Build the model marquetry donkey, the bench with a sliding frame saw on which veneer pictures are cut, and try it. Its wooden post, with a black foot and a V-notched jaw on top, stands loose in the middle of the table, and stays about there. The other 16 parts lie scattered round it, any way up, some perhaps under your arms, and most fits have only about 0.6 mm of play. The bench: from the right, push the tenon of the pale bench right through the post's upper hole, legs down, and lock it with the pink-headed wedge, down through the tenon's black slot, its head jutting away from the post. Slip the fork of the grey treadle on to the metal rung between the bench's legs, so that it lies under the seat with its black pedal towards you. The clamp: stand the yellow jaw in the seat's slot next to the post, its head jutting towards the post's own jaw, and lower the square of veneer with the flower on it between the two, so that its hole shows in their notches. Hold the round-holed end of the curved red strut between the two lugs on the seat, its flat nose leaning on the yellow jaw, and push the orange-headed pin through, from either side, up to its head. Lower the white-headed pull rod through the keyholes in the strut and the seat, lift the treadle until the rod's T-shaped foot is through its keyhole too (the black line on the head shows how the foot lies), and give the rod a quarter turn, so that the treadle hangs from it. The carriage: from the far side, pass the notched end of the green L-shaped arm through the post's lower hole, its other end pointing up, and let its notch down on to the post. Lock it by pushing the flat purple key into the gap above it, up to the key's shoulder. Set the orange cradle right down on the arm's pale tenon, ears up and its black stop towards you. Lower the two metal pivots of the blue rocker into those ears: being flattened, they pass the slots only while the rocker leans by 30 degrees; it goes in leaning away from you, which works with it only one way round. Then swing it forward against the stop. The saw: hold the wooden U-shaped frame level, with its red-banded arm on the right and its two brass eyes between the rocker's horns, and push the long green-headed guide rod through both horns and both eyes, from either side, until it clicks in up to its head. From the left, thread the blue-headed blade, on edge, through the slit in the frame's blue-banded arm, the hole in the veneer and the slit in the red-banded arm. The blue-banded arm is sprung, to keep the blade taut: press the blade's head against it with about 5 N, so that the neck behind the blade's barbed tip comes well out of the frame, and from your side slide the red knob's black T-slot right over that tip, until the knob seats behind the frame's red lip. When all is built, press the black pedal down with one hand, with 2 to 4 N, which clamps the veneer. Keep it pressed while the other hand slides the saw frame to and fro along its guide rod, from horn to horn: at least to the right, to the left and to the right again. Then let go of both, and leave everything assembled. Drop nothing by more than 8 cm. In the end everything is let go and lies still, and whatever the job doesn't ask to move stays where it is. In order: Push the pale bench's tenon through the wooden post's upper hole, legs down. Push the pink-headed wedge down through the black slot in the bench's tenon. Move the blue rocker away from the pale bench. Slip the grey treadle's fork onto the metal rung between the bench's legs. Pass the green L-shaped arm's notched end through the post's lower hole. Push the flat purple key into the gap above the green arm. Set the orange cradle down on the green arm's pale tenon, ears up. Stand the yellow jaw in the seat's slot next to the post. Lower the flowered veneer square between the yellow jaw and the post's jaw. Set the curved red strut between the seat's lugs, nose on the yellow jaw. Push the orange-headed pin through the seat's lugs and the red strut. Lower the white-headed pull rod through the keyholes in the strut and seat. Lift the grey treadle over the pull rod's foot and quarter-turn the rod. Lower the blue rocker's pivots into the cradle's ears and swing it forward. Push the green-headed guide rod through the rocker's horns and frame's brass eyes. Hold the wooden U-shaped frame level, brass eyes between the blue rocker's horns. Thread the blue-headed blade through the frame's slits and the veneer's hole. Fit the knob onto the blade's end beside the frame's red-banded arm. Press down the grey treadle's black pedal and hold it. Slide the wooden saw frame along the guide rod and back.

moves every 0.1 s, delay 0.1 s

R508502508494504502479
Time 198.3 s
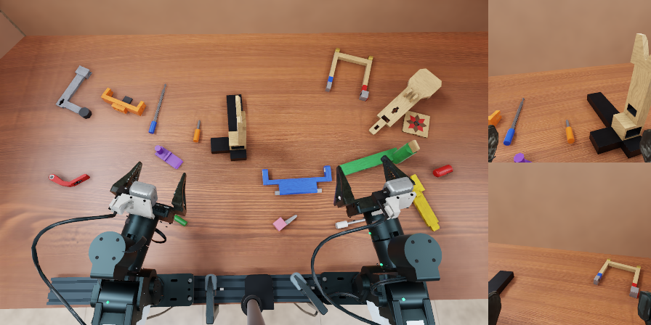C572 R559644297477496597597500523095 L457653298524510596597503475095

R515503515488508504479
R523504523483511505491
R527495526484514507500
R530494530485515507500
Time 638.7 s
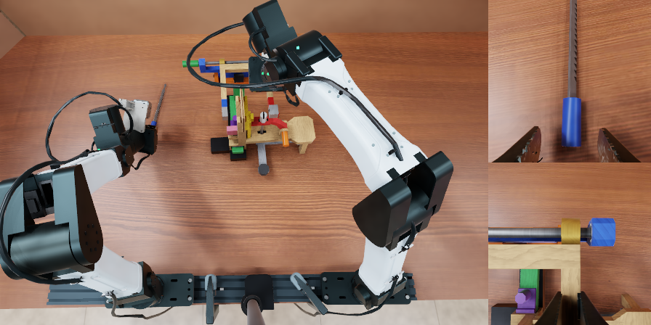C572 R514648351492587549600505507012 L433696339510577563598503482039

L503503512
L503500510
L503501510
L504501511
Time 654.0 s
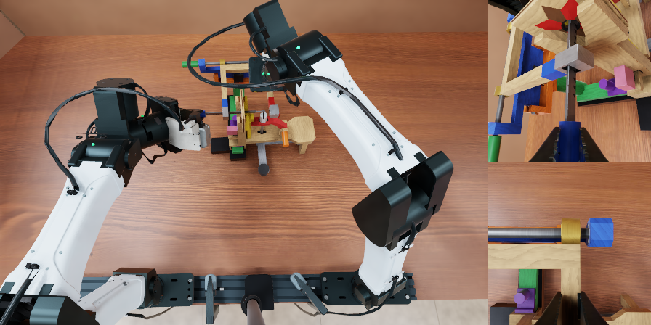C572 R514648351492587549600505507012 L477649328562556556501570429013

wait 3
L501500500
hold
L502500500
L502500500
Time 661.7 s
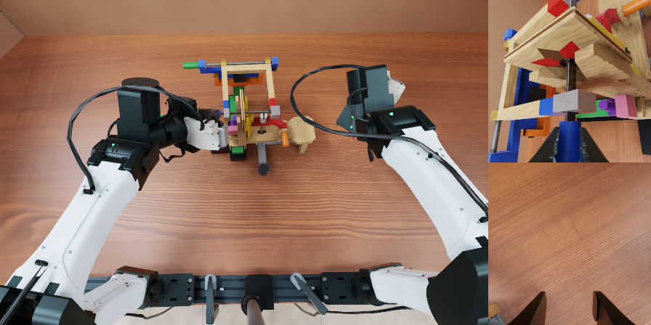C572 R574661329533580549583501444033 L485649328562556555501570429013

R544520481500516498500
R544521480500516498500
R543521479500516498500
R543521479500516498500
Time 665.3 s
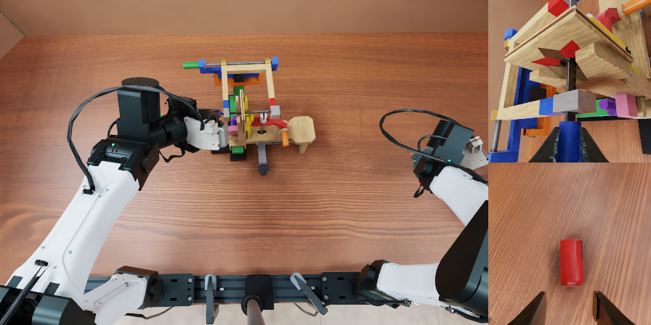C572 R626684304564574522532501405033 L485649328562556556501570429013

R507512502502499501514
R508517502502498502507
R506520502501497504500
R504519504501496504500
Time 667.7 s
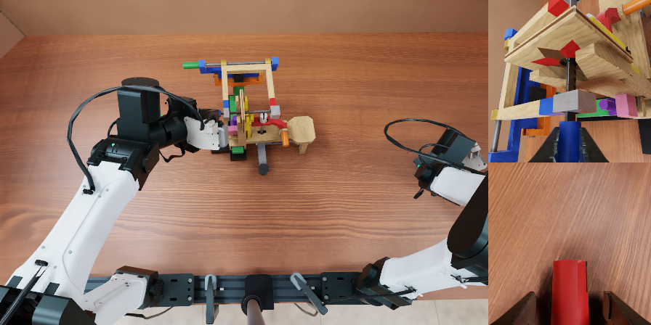C572 R633695307562574526534504406047 L485649328562556556501570429013

hold
R500500500500500500462
R500500500500500500462
R500500499500500500483
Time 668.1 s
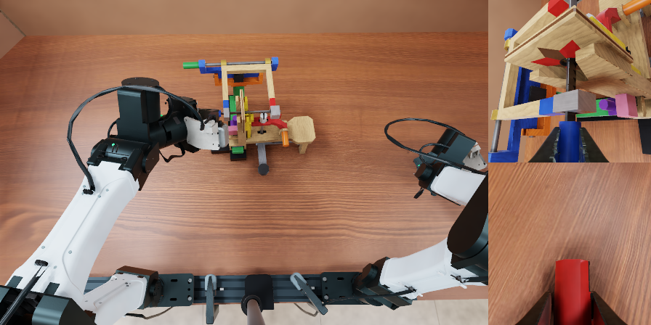C572 R633696307561575526534505406021 L485649328562556556501570429013

R501500499500501499489
R501500499500501499489
R501500499500501499489
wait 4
R500488499 L502500500500500499490
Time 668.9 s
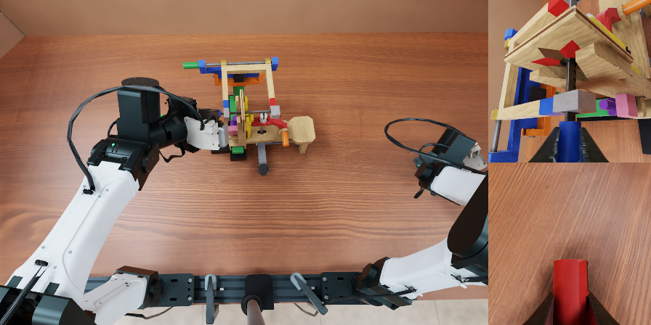C572 R633696307562574526534505406021 L485649328562556556501570429013

R500476499 L503500500
R495465501500494500490 L503501501
R492455509503488500490 L503501501
R486456517504481500490 L504501501499499499490
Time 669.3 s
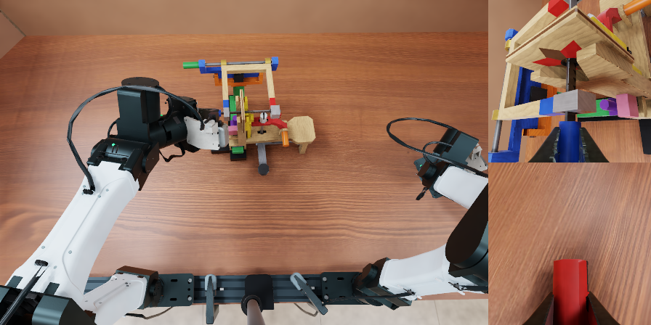C572 R630691304559577524536501407021 L485649328562555556501571429013

R480465519503475501490 L505502501
R475474517502472501490 L506502501
R470479516502469501490 L506502501498499498490
R466483513502468501490 L507503501498499498490
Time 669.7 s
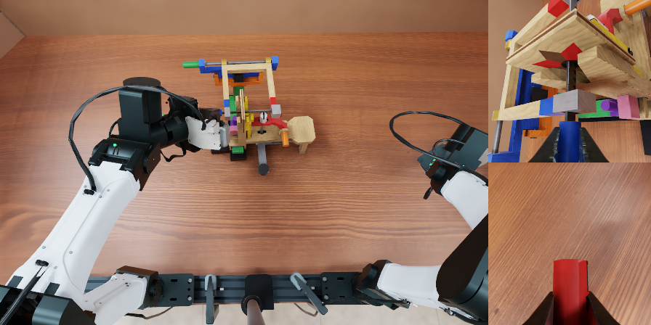C572 R626682309552577538555505416021 L486649328561555556501571429013

R463488509500468501490 L508503501498499497490
R461490507499468501490 L508503501498499497490
R462490508500467501490 L507505500497499498490
R462490508500467500490 L507507499497500498490
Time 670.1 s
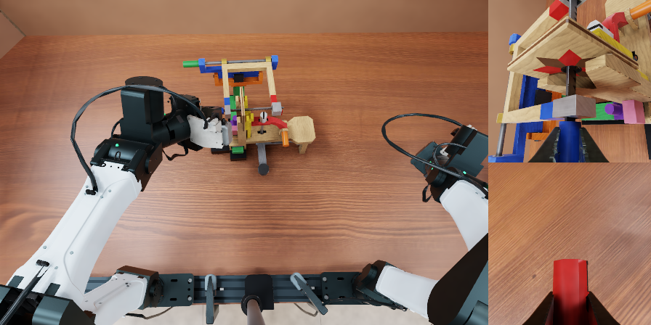C572 R617678311539577550575505434021 L487648329562554557502572430013

R461490508500467500490 L508507499497500498490
R460491507500467500490 L508507500497499498490
R461490508500467499490 L508508499496499498490
R461489508501467499490 L508509499496500498490
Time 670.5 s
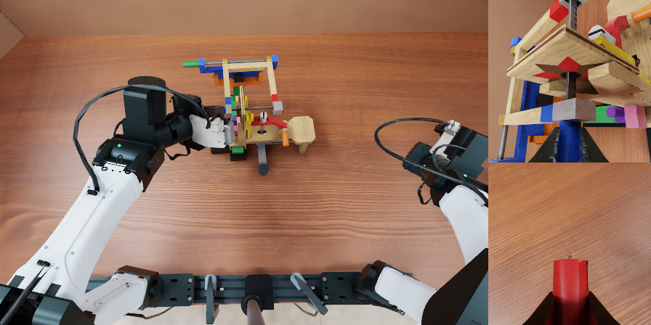C572 R608677313523579557591504458021 L488647329561553558503572431013

R462486509502467499490 L508509499496500498490
R463482511503467499490 L507509499496500498490
R464478513504467499490 L507509498496501498490
R465474515506467499490 L507509498496501498490
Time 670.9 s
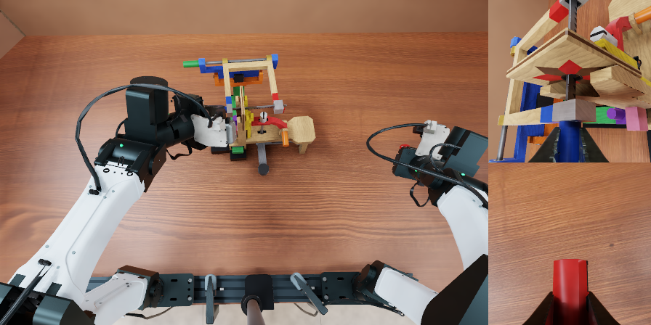C572 R598677314505582557599505485021 L488647329561554558503572430013

R465475515506467499490 L507509498496501498490
R464476513506467499490 L507508498497501498490
R463477512506467500490 L506507497497501498490
R463478511506468501490 L505506496497501499490
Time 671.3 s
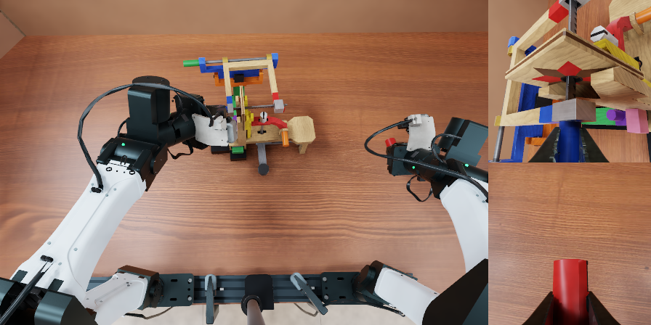C572 R588673316488582556599505514021 L489648330561554558504571430013

R463479510506468502490 L504506496497501499490
R463478509506468502490 L503505496
R463477509507467502490 L502505496
R464476509508467503490 L502504496
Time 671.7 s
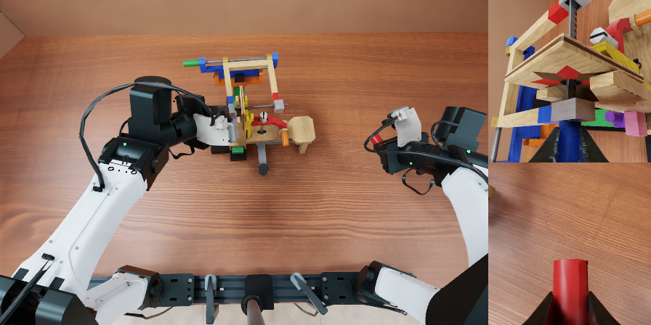C572 R579670318472582550591507541021 L489648330561554558505570429013

R464475509508468503490 L502504497
R463475508508468504490 L502504497
R463474508509468504490 L502504497
R464474508509468504490 L501502498
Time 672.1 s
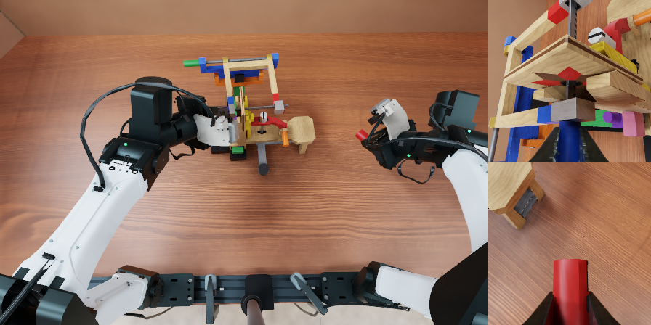C572 R571666319458581541578509562021 L489649329561554557505570428013

R464473507509468504490
R464473507509469505490
R465473507509469505490
R465475507509469505490
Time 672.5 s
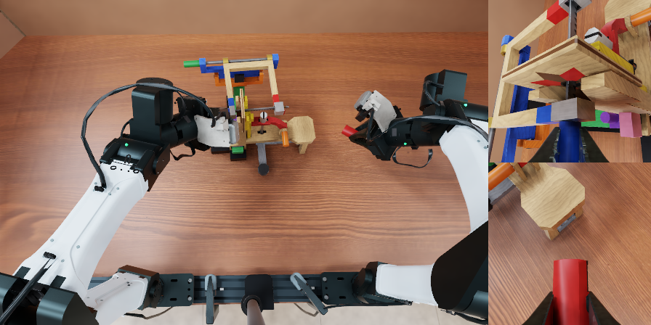C572 R560660320445580525553510584021 L490650329561555557505569428013

R464476507509469506490
R465477507508470506490
R465478506508470506490
R465479506508470506490
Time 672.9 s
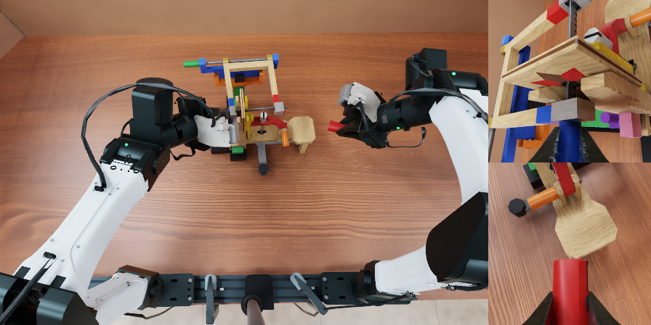C572 R551656322438578509527511596021 L490650329562555557505569428013

R465480505508470506490
R464481504507471507490
R466482503507473508490
R473485502507480508490
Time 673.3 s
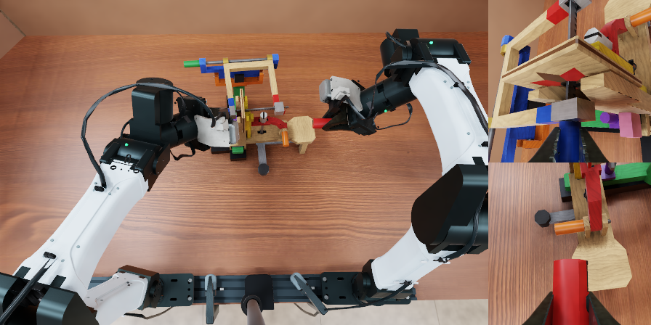C572 R541652323437577490498511599021 L490650329562555557505569428013

R477487502506483508490
R478487501505486507490
R478488502504487507490
R479489501503488507490
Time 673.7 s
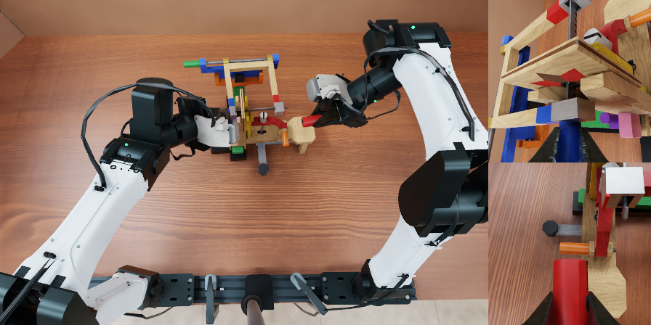C572 R536651323437576483483508598021 L490650329562555557505569428013

R483489501503491507490
R485491503503494507490
R486490504502496506490
R486491504501497506490
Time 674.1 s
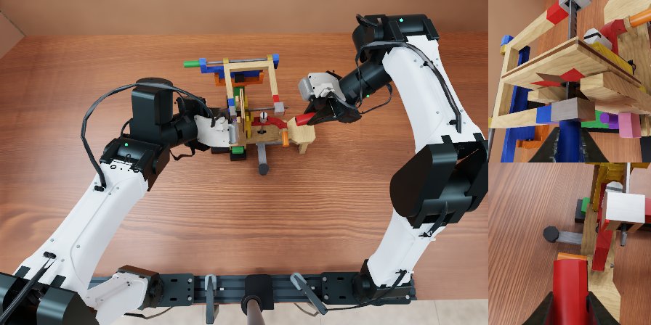C572 R533650324438576480477507597021 L490650329562555556505569428013

R486492504501497506490
R488492502501498506490
R490491500501498506490
R491490499500499506490
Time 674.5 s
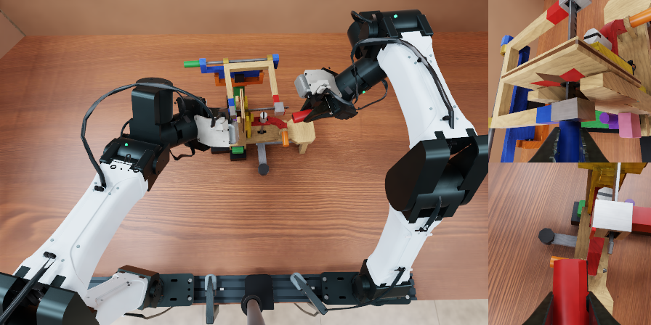C572 R532650326438575479475506597021 L490650329562555556505569428014

R491491499500499506490
R491492498500499506490
R491492498500499506490
R493493498501499505490
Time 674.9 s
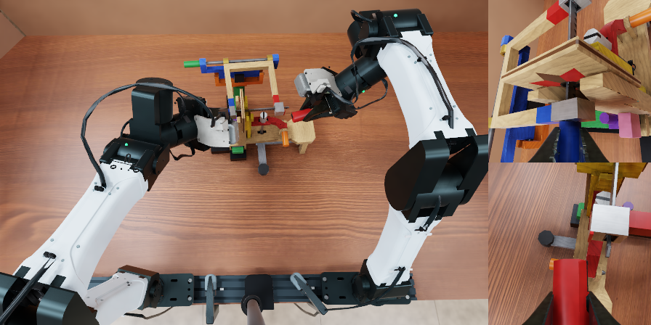C572 R531649326436574479475506597021 L490650329562555556505569428014

R495494499501499503490
R498496499
R499497500
hold
